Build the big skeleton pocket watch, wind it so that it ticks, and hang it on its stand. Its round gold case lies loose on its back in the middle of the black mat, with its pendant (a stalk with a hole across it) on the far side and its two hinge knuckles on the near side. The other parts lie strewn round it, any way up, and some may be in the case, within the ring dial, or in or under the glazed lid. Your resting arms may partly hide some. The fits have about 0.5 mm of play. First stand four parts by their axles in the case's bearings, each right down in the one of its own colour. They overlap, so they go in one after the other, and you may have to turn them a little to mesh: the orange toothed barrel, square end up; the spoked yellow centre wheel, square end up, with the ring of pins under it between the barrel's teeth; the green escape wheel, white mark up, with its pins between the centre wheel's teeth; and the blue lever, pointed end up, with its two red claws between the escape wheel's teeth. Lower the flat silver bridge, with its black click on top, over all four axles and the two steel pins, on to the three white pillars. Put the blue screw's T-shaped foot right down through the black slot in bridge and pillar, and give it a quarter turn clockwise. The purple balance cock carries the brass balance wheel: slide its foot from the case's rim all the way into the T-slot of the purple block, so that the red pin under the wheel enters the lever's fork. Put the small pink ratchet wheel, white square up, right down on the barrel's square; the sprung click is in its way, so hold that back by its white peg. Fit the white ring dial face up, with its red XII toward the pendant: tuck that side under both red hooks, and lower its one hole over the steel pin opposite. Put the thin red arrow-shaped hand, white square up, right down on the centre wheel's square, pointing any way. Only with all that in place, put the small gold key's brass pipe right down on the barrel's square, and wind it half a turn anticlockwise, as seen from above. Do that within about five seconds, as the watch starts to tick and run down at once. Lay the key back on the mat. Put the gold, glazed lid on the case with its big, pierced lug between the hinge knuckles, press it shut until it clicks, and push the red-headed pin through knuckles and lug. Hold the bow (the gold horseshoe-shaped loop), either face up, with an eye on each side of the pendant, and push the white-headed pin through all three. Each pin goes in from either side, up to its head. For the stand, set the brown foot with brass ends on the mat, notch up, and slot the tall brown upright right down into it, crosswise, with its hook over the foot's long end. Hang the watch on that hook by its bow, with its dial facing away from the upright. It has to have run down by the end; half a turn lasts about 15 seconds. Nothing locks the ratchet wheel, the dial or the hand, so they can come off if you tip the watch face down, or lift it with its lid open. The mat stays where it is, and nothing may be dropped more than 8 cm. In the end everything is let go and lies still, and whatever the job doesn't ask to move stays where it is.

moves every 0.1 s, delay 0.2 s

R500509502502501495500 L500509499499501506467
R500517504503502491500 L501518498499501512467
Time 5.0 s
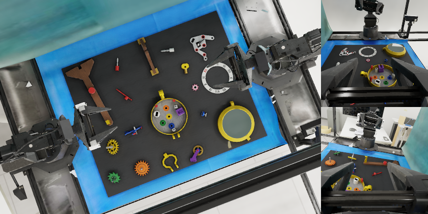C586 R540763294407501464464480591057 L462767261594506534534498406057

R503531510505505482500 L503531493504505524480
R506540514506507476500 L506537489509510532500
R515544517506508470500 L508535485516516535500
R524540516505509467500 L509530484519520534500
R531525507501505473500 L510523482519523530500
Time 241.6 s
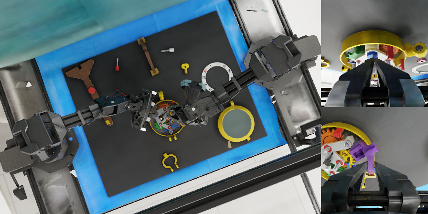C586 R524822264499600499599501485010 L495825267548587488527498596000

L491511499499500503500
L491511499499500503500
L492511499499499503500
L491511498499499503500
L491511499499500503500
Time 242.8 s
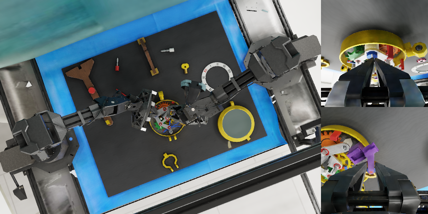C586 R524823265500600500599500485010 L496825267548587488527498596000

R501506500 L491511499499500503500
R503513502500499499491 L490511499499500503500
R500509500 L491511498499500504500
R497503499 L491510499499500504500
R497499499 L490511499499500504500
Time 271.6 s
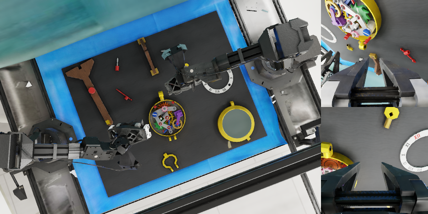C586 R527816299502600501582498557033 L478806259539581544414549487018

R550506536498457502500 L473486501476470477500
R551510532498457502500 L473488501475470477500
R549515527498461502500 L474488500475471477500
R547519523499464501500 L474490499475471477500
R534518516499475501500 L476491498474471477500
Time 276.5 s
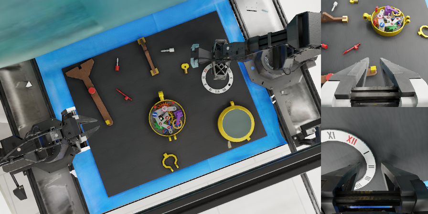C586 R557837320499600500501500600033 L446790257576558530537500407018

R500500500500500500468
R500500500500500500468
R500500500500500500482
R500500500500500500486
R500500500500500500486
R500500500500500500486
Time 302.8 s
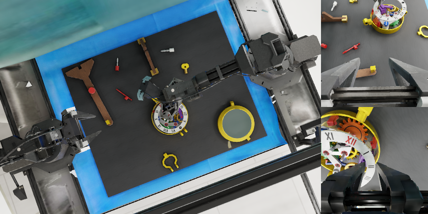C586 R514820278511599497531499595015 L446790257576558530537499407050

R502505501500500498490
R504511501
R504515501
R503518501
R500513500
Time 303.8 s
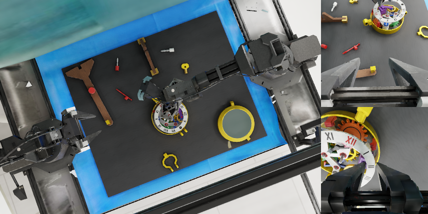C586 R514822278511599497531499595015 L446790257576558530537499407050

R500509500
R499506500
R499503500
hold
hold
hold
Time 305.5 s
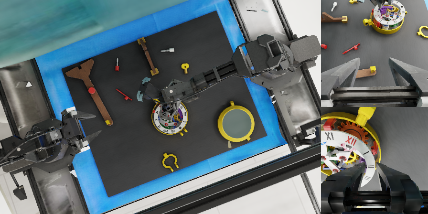C586 R514824278512599497530499595015 L446790257576558530537499407050

R499503503
R500502502
R500502503
R499501504
R499501504
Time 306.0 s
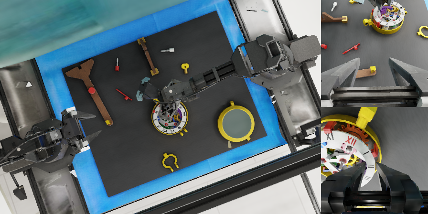C586 R513825278511599497531499595015 L446790257576558530537499407050

R499501504
R500501503
R499501504
R499501503
R499501503
R500501503
R500501502
R500501502
R500501502
R500501502
R500501502
R500501502
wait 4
R498499502501500501490
R497497503502500502490
R499498503
R502500501502501500490
R502499500
R502498499
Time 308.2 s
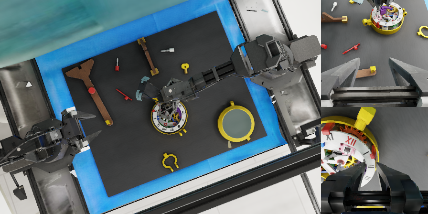C586 R512825279510599499530498595015 L446790257576558530537499407050

R502499499
R502499499
R502499499
R502499498
R502499498
hold
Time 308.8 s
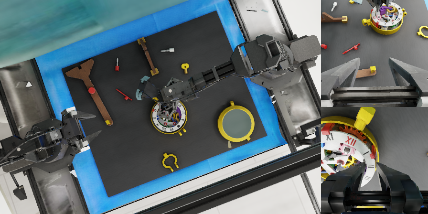C586 R512825280511599499531497595015 L446790257576558530537499407050

R501499499
R501499498
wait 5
R499498498500501501490
R497497498500503501490
R501501500502503501490
R505504502504501501490
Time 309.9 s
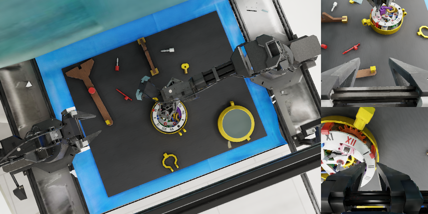C586 R512825280511599500532496595015 L446790257576558530537499407050

R504505502505500503490
R503504502505500503490
R501502500503500502490
R498500500502499502490
hold
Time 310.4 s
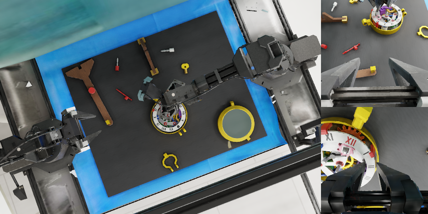C586 R513826280507600505535493594015 L446790257576558530537499407050

hold
hold
hold
hold
hold
hold
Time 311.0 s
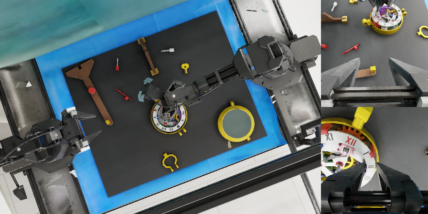C586 R513826280506600506534492594015 L446790257576558530537499407050

R499501500499500500514 L500494501507505505474
R500500500499500500514 L499489502513510509474
R499492500499500501511 L502492505521517517485
R499482499498500503500 L505497508525521521500
R502472500497499505500 L508503510526525524500
R506466501497497506500 L510506510525526525500
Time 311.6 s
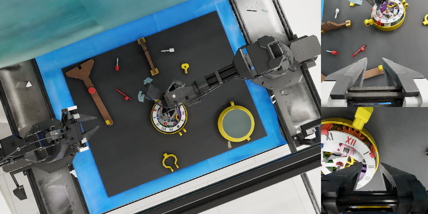C586 R512825280505600506534492594027 L446787258572562531522521405024

R515455505495491512500 L510508512523526525500
R523447509493485518500 L511509513522528524500
R531443513491481525500 L512511513521529524500
R539447515492479528500 L512513514519529523500
R547457519494478531500 L513515514518530523500
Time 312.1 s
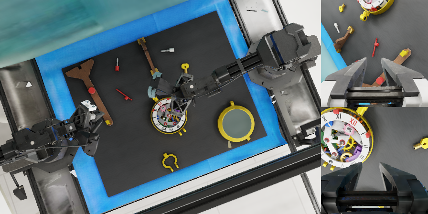C586 R520805283484599497518506598027 L451791264556577529461556427024

R552466521495477533500 L513516515517531523500
R555480521498478534500 L512519515515532523500
R555491522500480534500 L512521516514532523500
R549503518502483530500 L511524516512533522500
R542510515502486527500 L511525516511534522500
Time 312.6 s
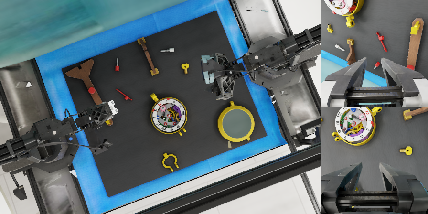C586 R540790293444580480481512598027 L456799270541587527418548470024

R531512510502491517500 L511527516510535521500
R521510506502495510500 L510530516509535521500
R510504501501497504500 L509534515507535520500
R502500497 L507536515505534519500
R498501497 L504530512503525514500
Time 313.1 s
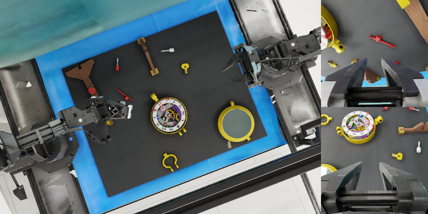C586 R556790300423557471464500593027 L462812277523594523406516529024

R498503498 L501523508501516509500
R497502497 L498513503500508505500
R497502497 L495506500500503503500
R497502498 L495500499
R497502497 L495498499
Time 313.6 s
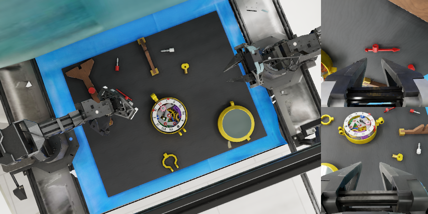C586 R557790300423556470463499593027 L464824280513597520417500556024

R497499498 L496498498
R498498498 L496498498
R499498499 L495498498
L495498498
L496498498
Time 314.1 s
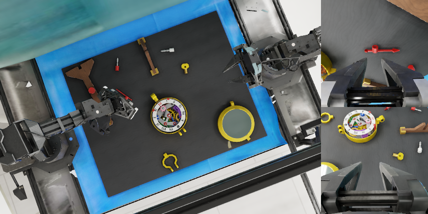C586 R556790299424558470463499593027 L463825280513597520417499556024

L497498499
L498498499
hold
hold
hold
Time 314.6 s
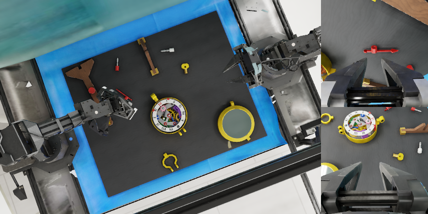C586 R556790299424558470463499593027 L463824280513597520417499556024

hold
L500512501
L499523502499500501500
L500529504
L502528505
L504522506500499500500
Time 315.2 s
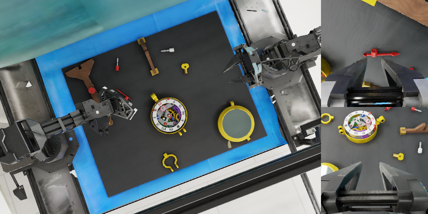C586 R556790299424558470463500593027 L463829280512597520418499557024

L505517506
L503510504
L503505503
L503501503
L503500503
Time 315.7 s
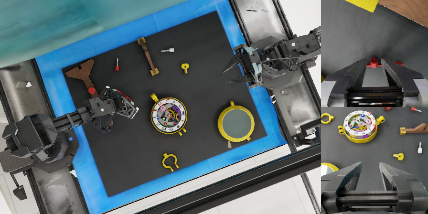C586 R556790299424558470463500593027 L463836282512597520418498558024

L503500503
L503501502
L503500502
L502500501
hold
hold
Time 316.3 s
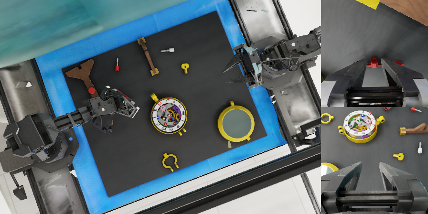C586 R556790299424558470463500593027 L464836282512597520418498557024

hold
hold
L499500500500500499476
L499500500500500499476
L499500500500500500489
L499500499500501500489
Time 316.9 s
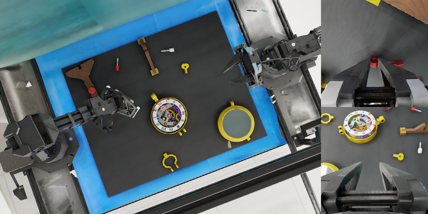C586 R556790299424558470463499593027 L464836283513597520418499557011

L499500499500501500489
L499494499
L498489499500500499490
L499485499
L499486500501500498490
L499491500
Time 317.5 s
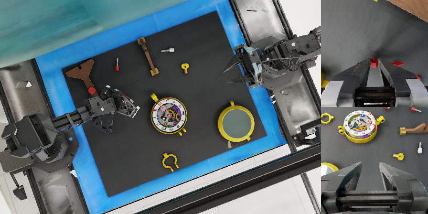C586 R556790299424558470463499593027 L464834283514597520418500557011

L500495500
L498499499
L499499500
hold
hold
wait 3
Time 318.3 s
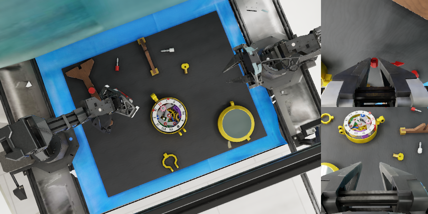C586 R556790299424558470463499593027 L464831283515597521418500557011

hold
R494498491507495500500 L510490501504503501490
R488495483515490500500 L521480503509506501490
R486493471525480502500 L544471500518512500490
R485492468532474503500 L560468496525517500490
R485492467534472505500 L571468488527520497490
R484491466534472507500 L574469483527520495490
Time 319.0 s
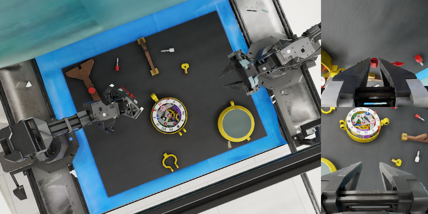C586 R552789291429565472446476581027 L474823283516592536424488564011

R485492464534472508500 L574469476525518491490
R486492462534472508500 L572469470523518488490
R488492459533472509500 L569468463520518487490
R489492458533472510500 L567468458517517486490
R490494456533472511500 L562469452515517485490
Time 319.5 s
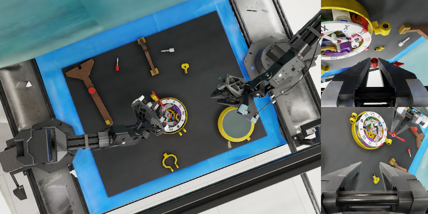C586 R545787275433571479426438527027 L504811273538571559440471574011

R490495454532472512500 L559469448513516485490
R492498454530474512500 L550472450510514487490
R492499454529475512500 L543475454508512488490
R492501465522481509500 L532481466505508491490
R492503476514487507500 L524484476504506493490
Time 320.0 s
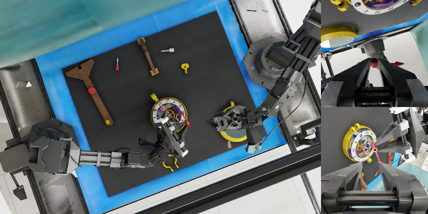C586 R542787256429569484438428468027 L525801255561553559450468581011

R495502491507494504500 L513491487502503496490
R499501500503498502500 L506497493501502499490
R500497502 L503498495
R500496502 L504497496
R500495502 L504496496
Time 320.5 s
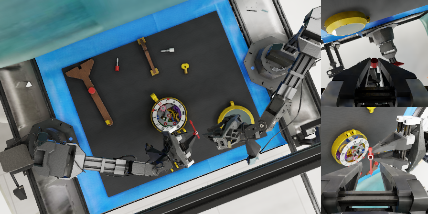C586 R540790248427567485449433446027 L531799249567548557453468582011

R501495502 L504496495
R501495502 L504496495
R501495502 L504496495
R501495502 L503497497
R501496502 L503497497
R501496502 L502497498
R501498501
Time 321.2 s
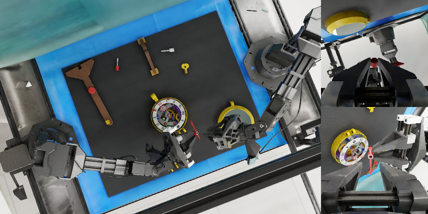C586 R540789248427566485450433446027 L531799248567548557454468582011

hold
hold
hold
R493505498
R485509496
R479515495
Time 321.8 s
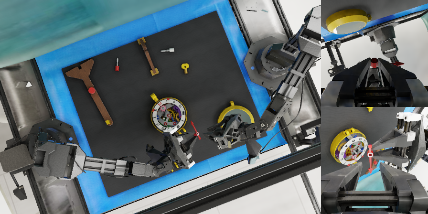C586 R540789248426566484450432446027 L532798248568547556454468583011

R476518497
R479514496
R483511496
R490509497
R494507501
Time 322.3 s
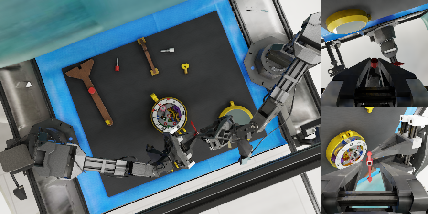C586 R534794247427566485450432446027 L532798248568547557454468583011

R496505501
R497505502
R497506502
R497506502
R497506502
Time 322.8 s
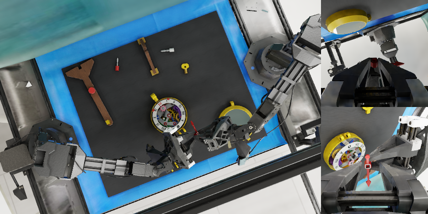C586 R532795246426565484451431446027 L532798248568547557454468583011

R497505502
R498505502
R498502501
hold
hold
hold
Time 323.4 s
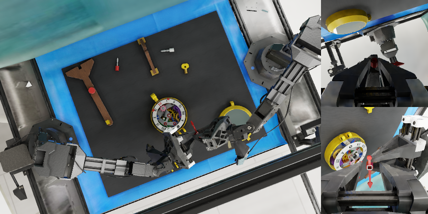C586 R532796247426566485450432446027 L532798248568547557454468583011

hold
R500500500501500499473
R500500500500500499473
R500499499500499500486
R500498499500499500489
R500498499500499500489
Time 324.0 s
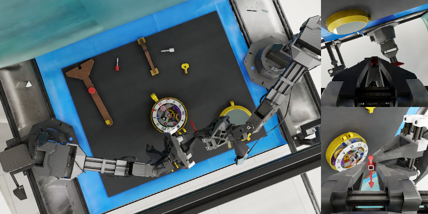C586 R532797247427567485449433447012 L532798248568547556454468583011

R500498500500500500489
hold
R500498499
hold
hold
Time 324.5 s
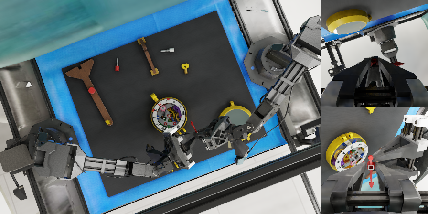C586 R532797247427567485449433446012 L532798248568547556454468583011

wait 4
L500500500500500499514
L500499500500499499512
L500500500500500500509
L499501501
hold
hold
L489497494
L479495488501500502500
L476491484
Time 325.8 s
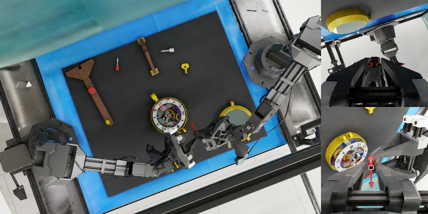C586 R532797247427567485449433446011 L531798248568547557453468582022

L478489483
L487490490500500500500
L495492496
L499496500
L499498501
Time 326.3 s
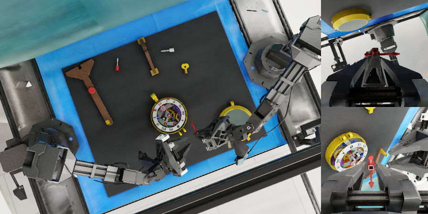C586 R532797247427567485449433446011 L525794241568547556454468583022

hold
L499497501
L500497501
L500498501
L500498501
L500498501
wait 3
